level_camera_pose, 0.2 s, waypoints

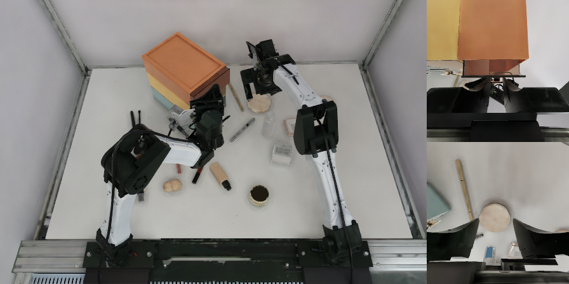R 146 902 738, -13 87 47, 96 0 28, 85. L -20 763 639, -18 1 98, 1 -100 1, 28. Camera 949, -3 86 51, 100 3 0
R537726434487587547596500528085 L495691410482501598501400501028

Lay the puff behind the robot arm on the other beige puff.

R536731433488590542596500528085 L504690398478501597501400501013
